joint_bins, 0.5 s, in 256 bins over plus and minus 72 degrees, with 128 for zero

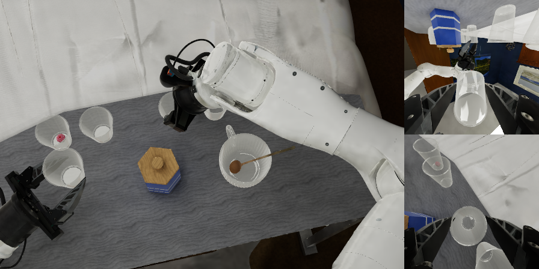R joints -27 -39 17 -100 49 56 26, 463 -91 63, 26 43 -86, 87 -50 1, 72. L joints 93 -17 -49 -109 118 43 31, 341 121 145, 49 -85 20, 87 50 0, 52. Camera 73 -65 981, 33 -7 -94, -21 -98 0

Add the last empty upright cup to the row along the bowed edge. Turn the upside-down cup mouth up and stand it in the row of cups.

131 129 124 128 132 127 126 255 128 128 128 128 128 128 128 120
